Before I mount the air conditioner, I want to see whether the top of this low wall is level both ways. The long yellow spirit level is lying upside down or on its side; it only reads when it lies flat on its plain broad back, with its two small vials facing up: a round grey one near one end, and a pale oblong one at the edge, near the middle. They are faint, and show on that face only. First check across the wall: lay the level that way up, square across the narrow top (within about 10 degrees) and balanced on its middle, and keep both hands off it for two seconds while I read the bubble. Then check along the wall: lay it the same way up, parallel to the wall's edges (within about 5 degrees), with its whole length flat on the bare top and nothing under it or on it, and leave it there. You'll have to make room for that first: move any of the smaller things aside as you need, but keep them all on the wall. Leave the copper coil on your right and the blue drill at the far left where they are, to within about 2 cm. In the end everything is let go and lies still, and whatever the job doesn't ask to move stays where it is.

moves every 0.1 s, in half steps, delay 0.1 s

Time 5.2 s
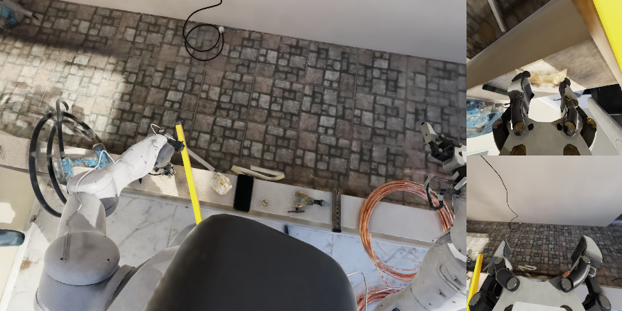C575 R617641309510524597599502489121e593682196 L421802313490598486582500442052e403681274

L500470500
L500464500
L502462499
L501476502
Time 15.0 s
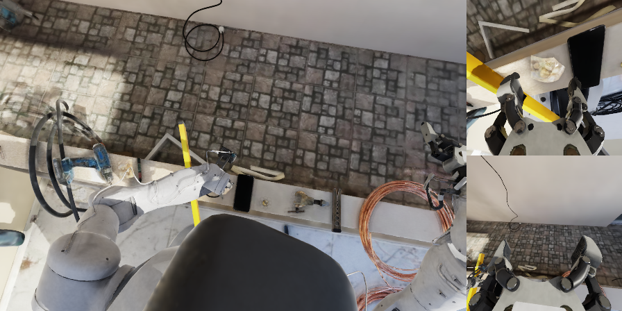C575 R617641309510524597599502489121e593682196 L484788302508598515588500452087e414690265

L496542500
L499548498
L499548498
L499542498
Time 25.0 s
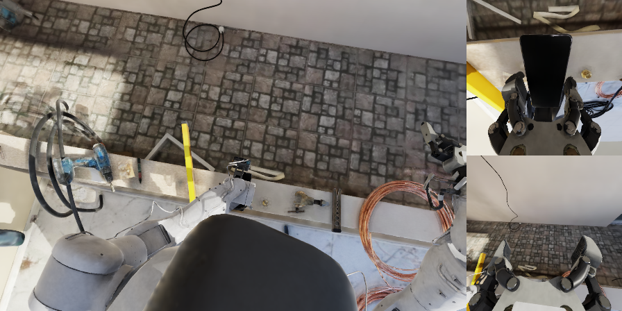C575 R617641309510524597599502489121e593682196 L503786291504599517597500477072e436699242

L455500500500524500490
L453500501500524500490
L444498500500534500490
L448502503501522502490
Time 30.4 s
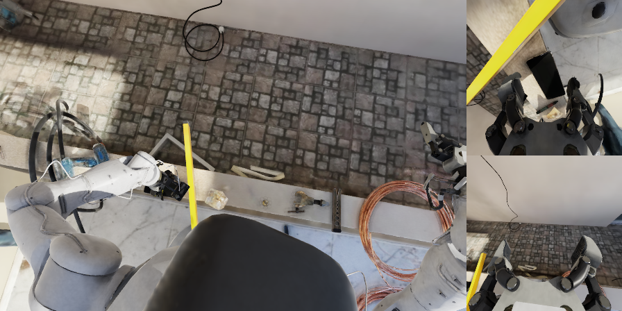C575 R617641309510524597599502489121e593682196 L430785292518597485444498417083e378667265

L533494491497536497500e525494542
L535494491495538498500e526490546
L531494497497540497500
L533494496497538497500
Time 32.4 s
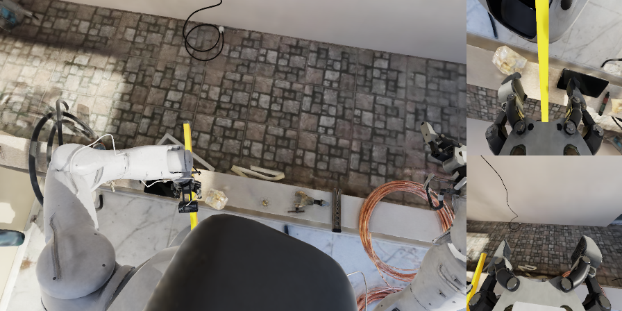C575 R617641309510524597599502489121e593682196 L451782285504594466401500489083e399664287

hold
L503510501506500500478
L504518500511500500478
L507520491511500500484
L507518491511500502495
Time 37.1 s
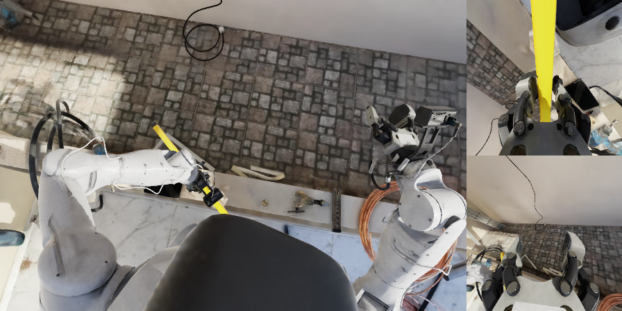C575 R586650323484518597596527510078e581690204 L467777292523596486423509437025e395665284

R447532512498494516500 L527490513500476500490
R440538513496494517500 L529490514498472501490
R444534511495494515500 L529488514498476501490
R447536508495494515500 L526490516494476502490
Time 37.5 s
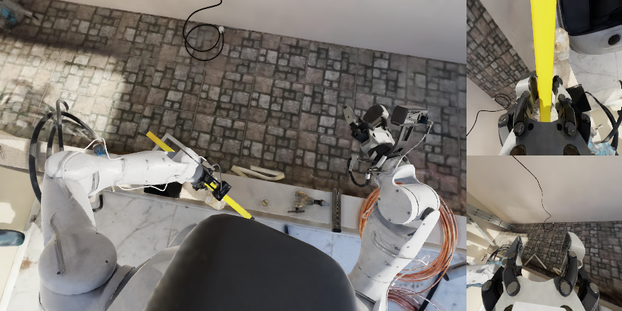C575 R573658326477517596591539515078e575694204 L473775296525596490438508422025e396667283

R445540507494494517500 L528492517493472503490
R448540505493496516500 L524492518495474504490
R450542504493498516500 L522492517493476505490e521502511
R447550501492498518500 L524494518489474504490e526502511
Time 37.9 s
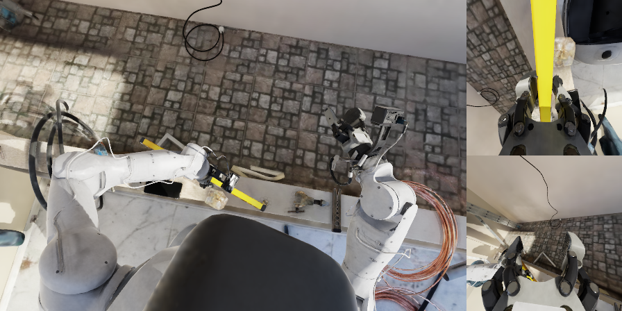C575 R563665328473518594586549515078e569697204 L478773298524596490453502412025e399669283

R452546499493496516500 L521494522493478505490
R456546498491498514500 L521494520491476504490
R455554496489500515500 L523492519488474503490
R457550495490500513500 L521494522491478504490
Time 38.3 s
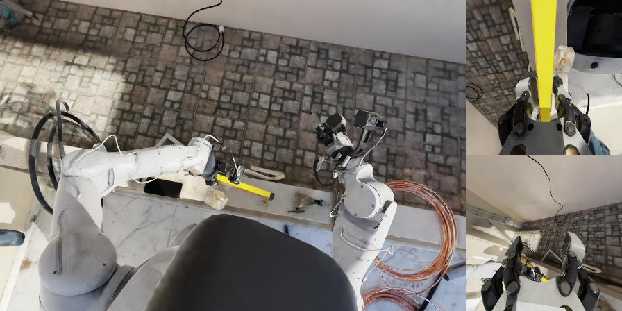C575 R554674328470520593580559513078e562700201 L482772300523596486469494405025e404670285

R460552492489500511500 L521494522489478504490
R458556491487502511500 L523494519486474503490
R460552490487500511500 L519494521490478502490
R463550487489500511500 L516494519489480500490
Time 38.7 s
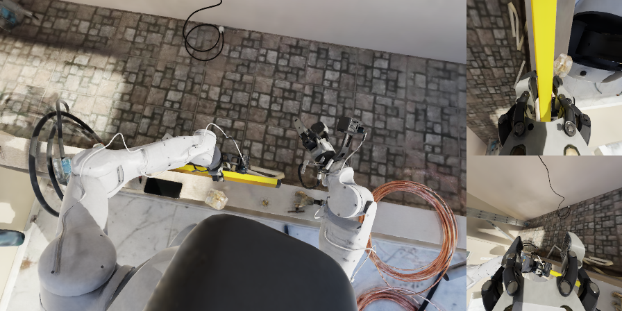C575 R547684326469525592575566507078e557702198 L487770303524595481486484402025e410672286

R466558483487504511500 L518494519486476501490
R466556483487502510500 L516496519487478501490
R467552483488502507500 L518496519489480500490
R469558480486504508500 L518496519489476500490
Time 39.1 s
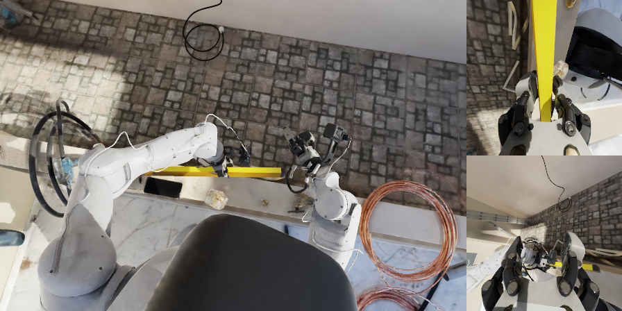C575 R541693324468530590570571501078e552703194 L490769306526594476499476403025e413673286

R469554480488502507500 L517496517491480499490
R472552477487502505500 L515496518491480499490
R472560472485504506500 L517496517489476498490
R473552474487502505500 L517496517490478497490
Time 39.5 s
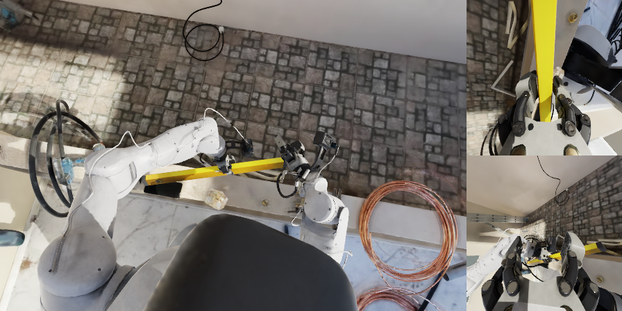C575 R535705319469538587567574492078e548704189 L494769308531591473515467407025e417674287

R475552473486502503500 L515498516490478497490
R475558469484504504500 L517498515489476498490
R476552471486504503500 L514498514490480497490
R477550468487502501500 L516498513490478495490
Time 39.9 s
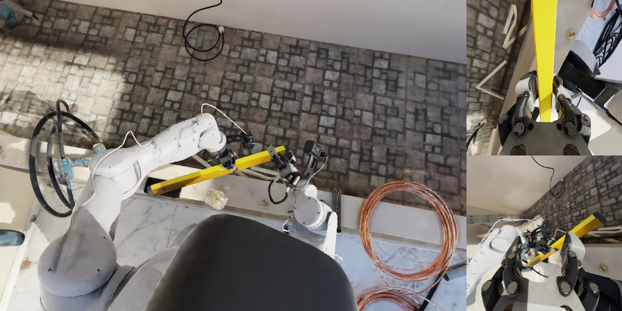C575 R531716314470545584564574483078e544704184 L498768311537589472528460413025e420675286

R477554464486502501500 L518500512488474496490
R481550467486502501500 L513500512490478495490
R484550463487504501500 L515500511490480495490
R482554460485504500500 L516500513489476494490
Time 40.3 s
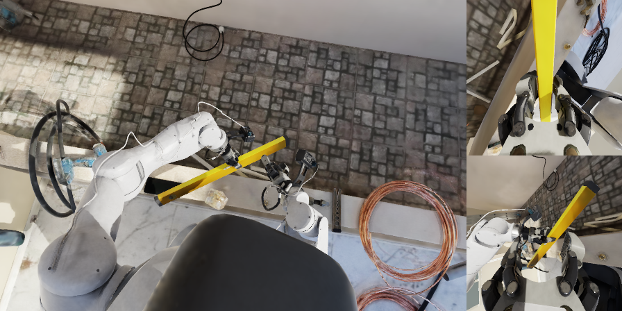C575 R527725308471552580564573475078e542704180 L501767313543585471538454420025e422676286

R480550460485502500500 L515498511489478494490
R478548466489502500500 L513500512489476494490
R477556464487502499500 L518500512488472492490
R480548471487500501500 L514500509491478493490
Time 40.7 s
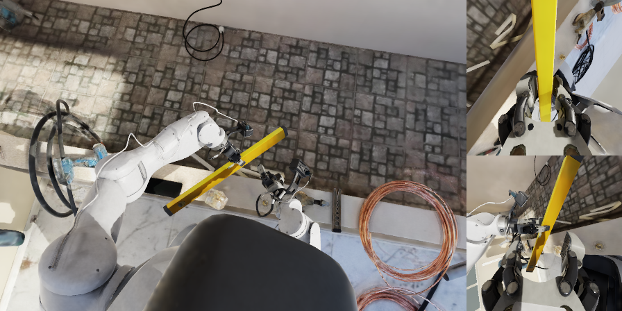C575 R525735302474559577563570468078e540704174 L504767316551581472548446431025e423677285

R477540492494500500500 L514500509490476491490
R471542503 L520500514487470488490
R462544508 L522500513485466484490
R466540513 L520502512485464484490
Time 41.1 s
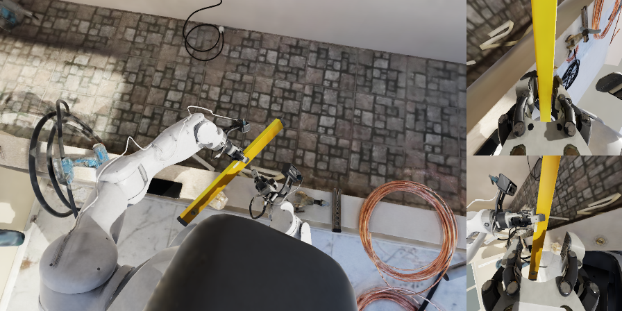C575 R519745299475563573563568463078e537703174 L509766318563574478556436448025e423680282

R468536517 L516502509488468485490
R470534516 L516502507490474487490
R470534516 L517492500495486493490
R474530515 L515486494
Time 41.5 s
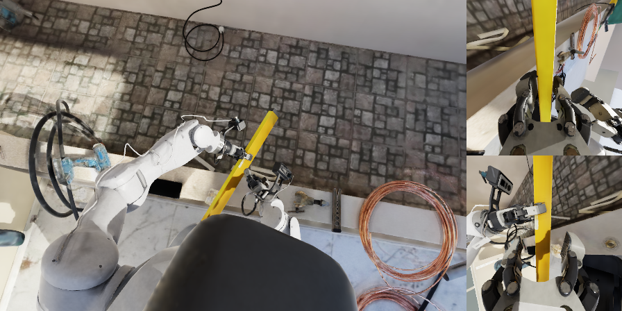C575 R513753302475563573563568463078e534704177 L513766320573567487559428465025e422683278

R477524513 L512484493
R486514508 L506492498
R488512507 L504494499
R488512509 L506492498
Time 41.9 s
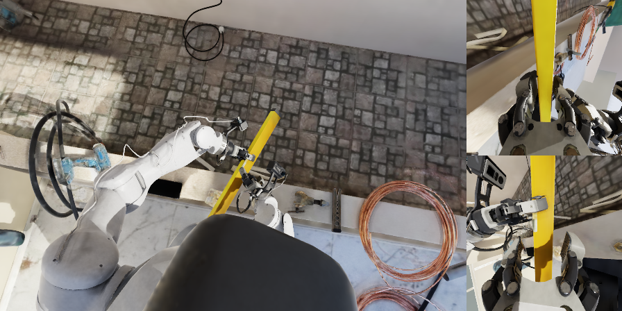C575 R510757304474563573563568463078e532704180 L515764319574566487559427465025e421683278

R488512507 L506490498
R490510506 L506492498
R490510506 L504494499
R490510506 L504494499
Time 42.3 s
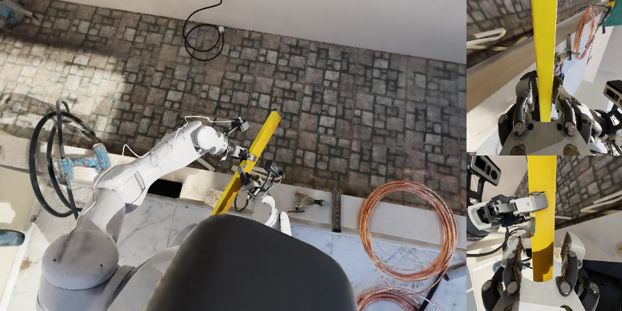C575 R508759305474564573563568463078e531704181 L516763318574566487559427465025e420683278

R490508506 L504494499
R493504505500500500460 L502494499
R496500501500500500460
R498498501500500500460
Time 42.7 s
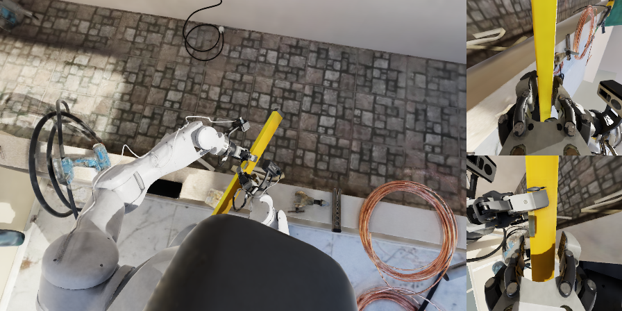C575 R507761306474564573563568463057e530704183 L516762318574566487559427465025e420683278

R498498501500500500460
R498498501500500500460
R498498501500500500460
hold
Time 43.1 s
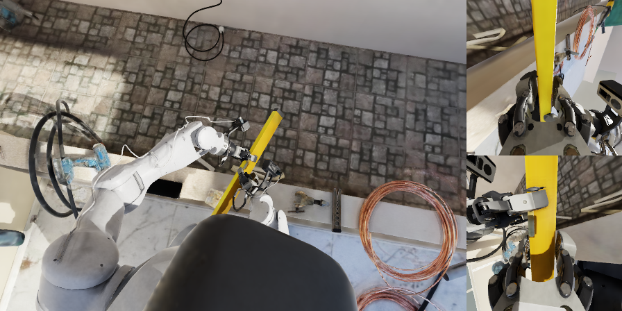C575 R507761306475564573563568463050e530704183 L516762318574566487559427465025e419683278

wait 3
L501500502499500498530
L501500502499500498530
L500502500500500500526
L497506499501502502509
L497506497
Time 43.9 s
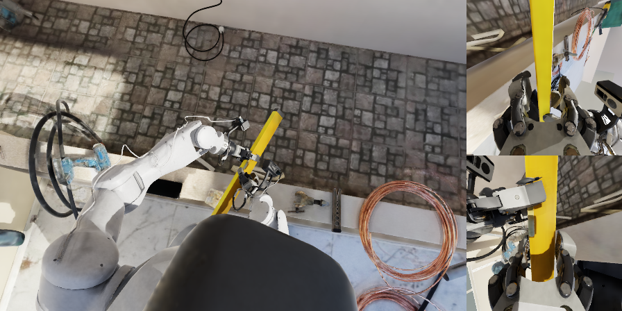C575 R507761306475564573563568462050e530704183 L517761318575565487558426466052e419683278

L497506497
L497506497
L496506495
L480492499
L464478501
L449466507
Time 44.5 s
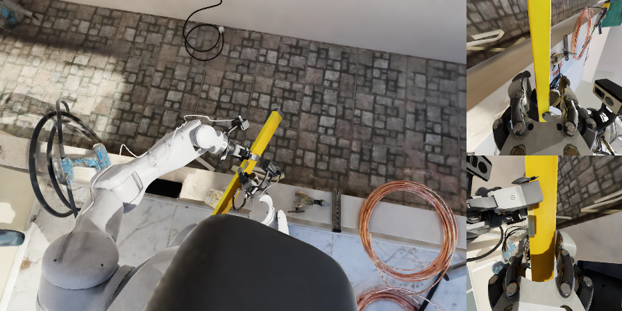C575 R507761306475564573563568462050e530704183 L515759319575565487558426465052e417682278

L444460505
L460474503
R503514492496496491490 L466480500
R504528483492490480490 L463476499
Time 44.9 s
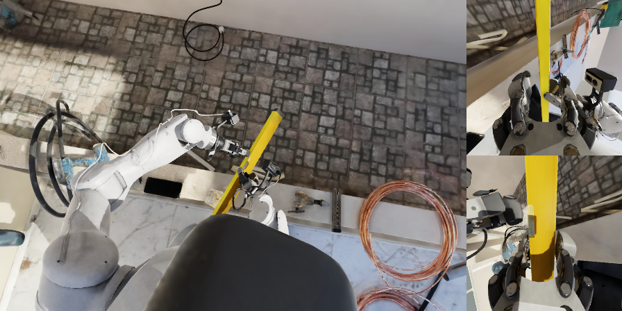C575 R506761305475564572564567463050e530704183 L507751321575565487558426465052e408680278

R508540476488486470490 L457486504499500503531
R511544474489486468490 L460498503499500503531
R511546474489486466490 L452508497503500507521
R511548472487484466490 L444510498507500512507
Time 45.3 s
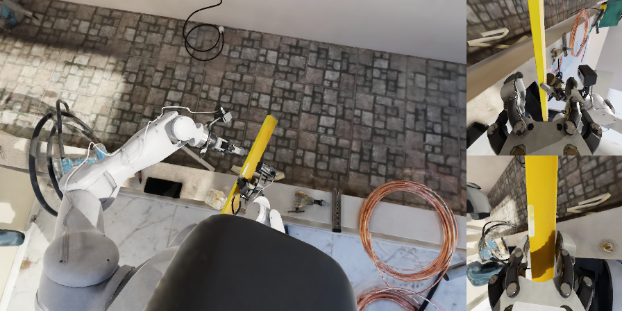C575 R508769300483574565579550464050e533704184 L499748322574566487559427466078e402677277

R509544473487484466490 L450518494509498518500
R511544474489486466490 L462522491512498519500
R511546474489484466490 L473524485512500521500
R511546474487484466490 L474526484511498522500
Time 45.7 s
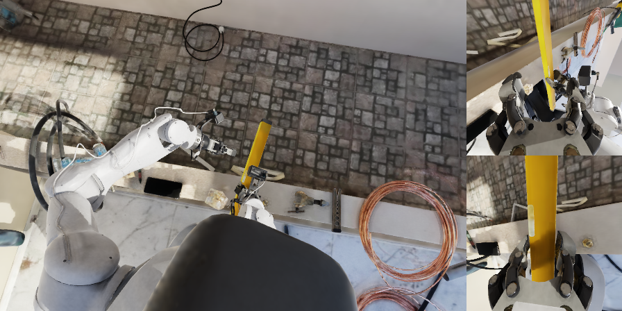C575 R509779294494582557592526471050e536704187 L491750322567574495567437462081e395675275

R514552475487486466490 L481524484510498520500
R512556476489486466490 L483524483510498520500
R509562484493490477490 L483524485512500519500
R504568494496496489490 L483524485512500519500
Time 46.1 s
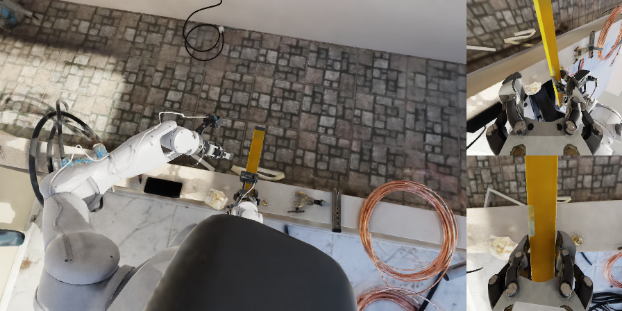C575 R511790289508587549598503479050e536704192 L487754321556583503576450459081e393674274

R506554500 L481526484511498522500
R507538502 L483526483511498522500
R510518503502502499514 L485524484512500519500
R508506503502500499514 L485524484512500519500
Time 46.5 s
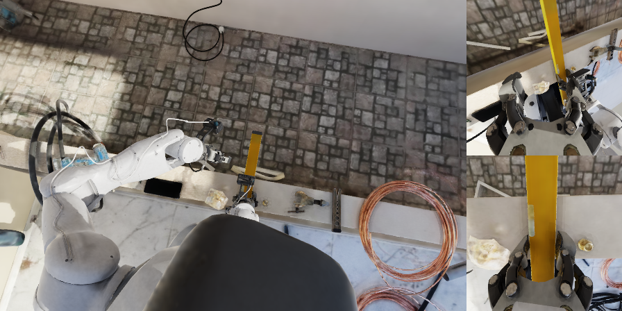C575 R510800288510587548598500480050e533703196 L484758319544589512583465457081e393674274

R507484502500500500512 L485524484510498520500
R508472499 L485522484510498520500
R506464500 L486520486512498519500
R505466496 L486522486512498519500
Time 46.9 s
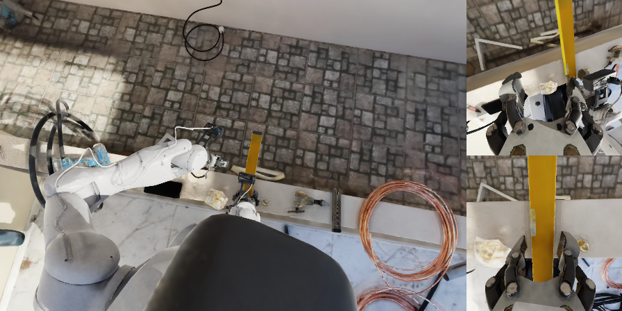C575 R511796289509587549598501480062e534704195 L481762318531593521588480457081e394675274

R513452495501500497540 L488522485512500519500
R521440494501500497540 L487520488511500517500
R538442494500500500540 L491516488507500512500
R553448492500500500526 L492512490504500511500
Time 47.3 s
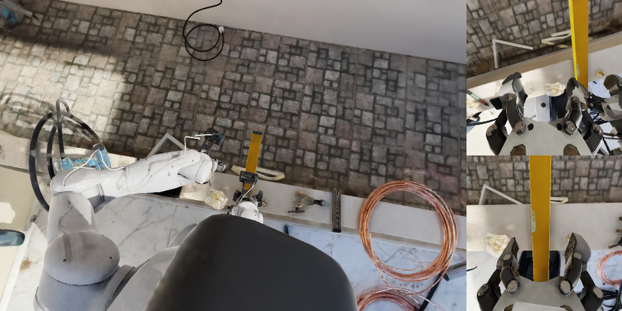C575 R513785288509587549598501481100e539704190 L478766316520594529590494458081e396677274

R562452493502500499515 L493510492504500509500
R564454492502500499505 L494508496502500506500e505512491
R567458491 L497506497e502512489
R569458490 L496506495
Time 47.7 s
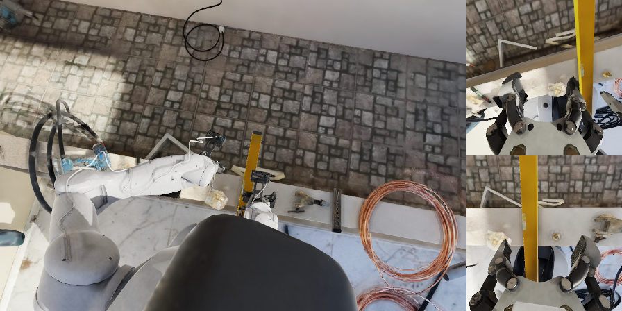C575 R523775287508587549598501482120e548704185 L477767315515594531591499458081e398678274

R545476493 L497506497
R543476494500500500500 L495504498
R552468490 L496504500
R572456493500500500500 L496504500
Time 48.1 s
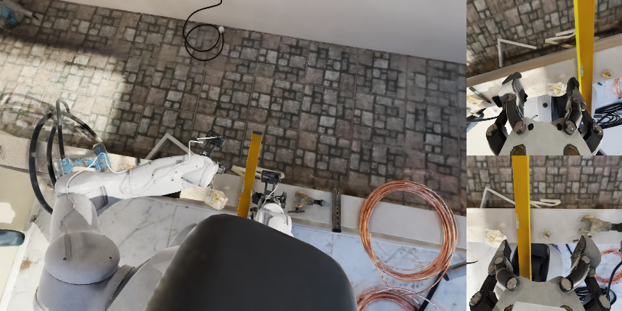C575 R530770286507587549599502483120e554703182 L478767315515594531591499458081e398678273

R545474495 L497504499
R547474494 L497504499e501510487
R554466490 L496504500e500512485
R570456492502502499500 L496506495
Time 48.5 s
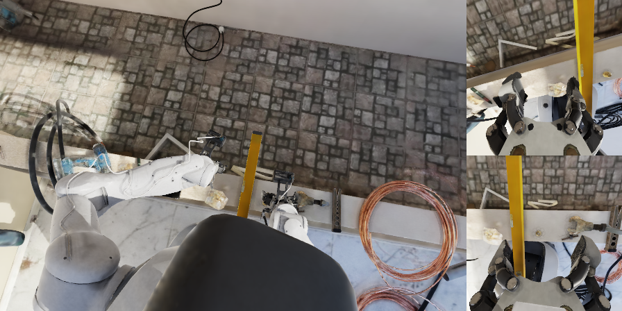C575 R541762284505587549599503484120e562701179 L478766315515594532591499458081e398679272

R545474495 L494506496
R545476493 L495506498
R548470490498500501500 L497504497
R558466495 L497504499
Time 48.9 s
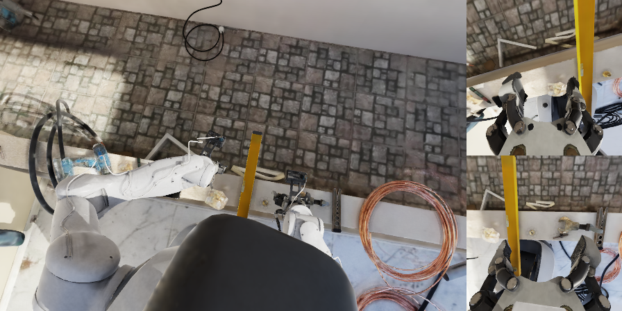C575 R548757283505587550599504484120e567699176 L478767315515594531591499458081e398680271

R548472496 L496504500
R531484497 L496504500e501510487
R526488496 L496504500e501510487
R524488495500500500500 L498506494
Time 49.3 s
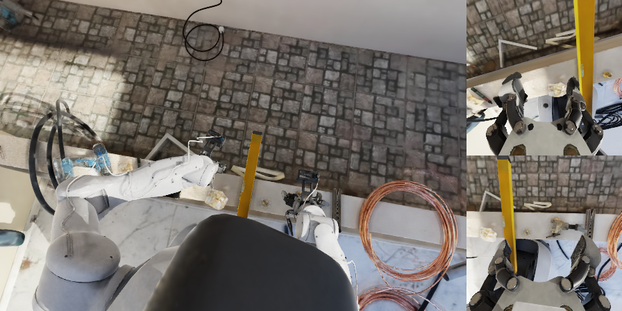C575 R557751283505587550599504484120e572697175 L478766315515594532591499458081e398681270

R526486496 L496506495
R525490497 L495506498
R520492496 L495504498
R520492496 L497502499
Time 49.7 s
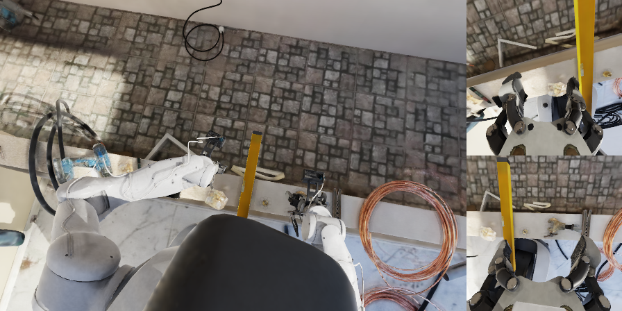C575 R560748282504587550599504485120e574696174 L477767315515594531591499458081e398681269

R520492496 Le502510489
R520492496 Le501510487
R514496497 L499504496
R510498498 L497504497
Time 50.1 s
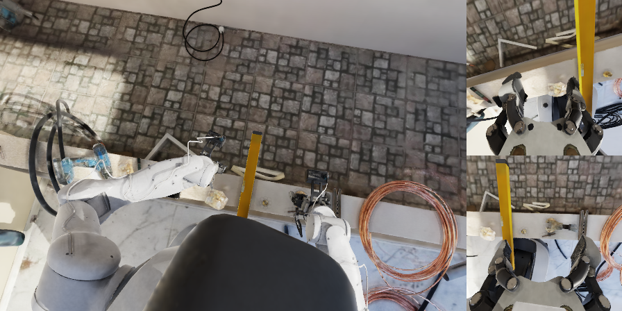C575 R562747282504587550599504485120e575695173 L477767315515594531591499458081e398682268

R507500497 L497504499
R507500497 L497502499
R507500497
R506502498
R506502500
R506502498
R506502498
R504502499
R504500500
R504500500
R504500500
R504500500
R504500500
R504500500
R504500499
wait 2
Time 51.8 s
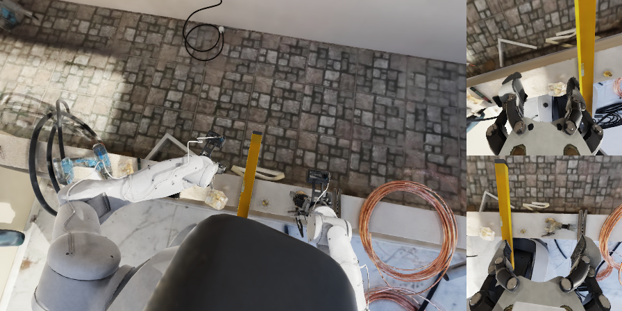C575 R563746282504587550599504485120e576695173 L477767315515594531591500458081e399683268

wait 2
L508506499e509508496
L530518499502494499500e532524488
L559532496505486496500e563544473
L582544485504480494500e588556457
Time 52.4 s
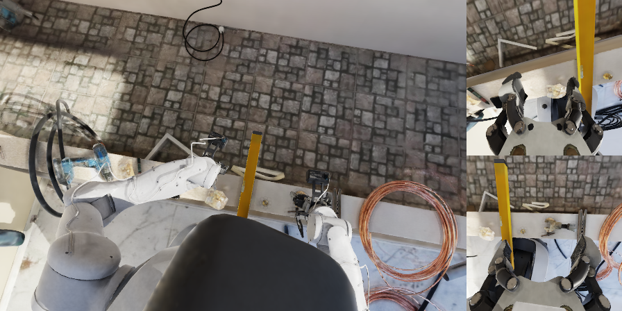C575 R563746281505587550599504484120e576695173 L481770315514593533592500460081e403686266

L591554464500478496500e607558443
L596556443497478499500e618550433
L592552428494480500500e616536429
L584542418492482501500e607522433
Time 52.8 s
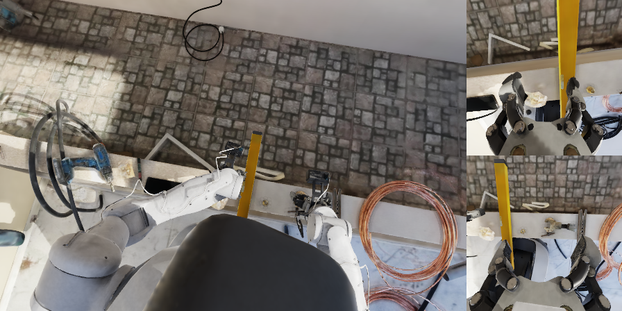C575 R563746281505587550599504484120e576695173 L497778310511592537596500471081e421695256

L563532426493486503500e583510444
L539518451494492502500e553502464
L514508480e520500486
hold
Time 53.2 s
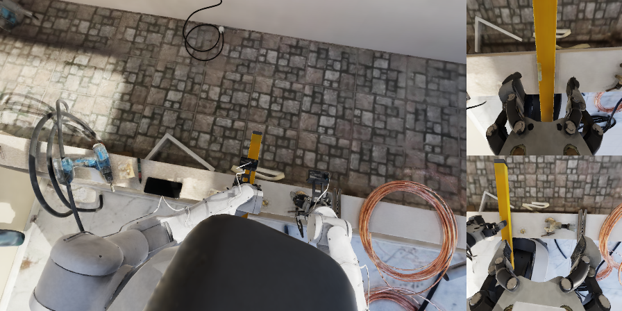C575 R563746281505587550599504484120e576695173 L511784296507594534598500479081e438698245

hold
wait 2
L501514502
L501530502
L502538499
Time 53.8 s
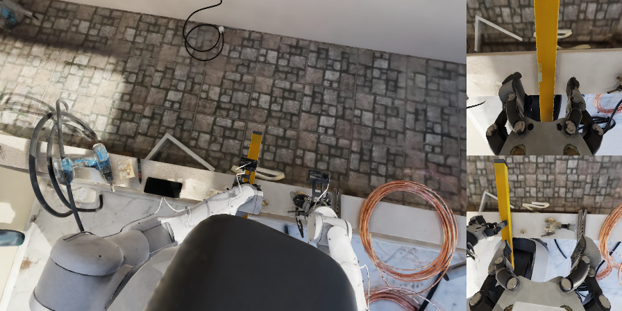C575 R563746281505587550599504484120e576695173 L511787296507594534598500481081e440698244

L502538499e532496483
L502542499e535496484
L500548494
L496546495
